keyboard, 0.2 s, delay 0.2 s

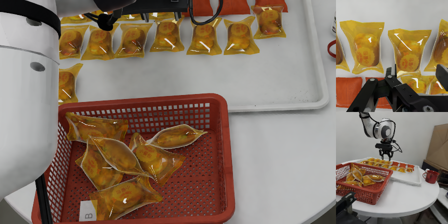R -103 763 913, 1 97 24, -100 0 7, 64. Camera 855, -9 76 64, 99 12 0

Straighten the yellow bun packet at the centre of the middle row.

> x1
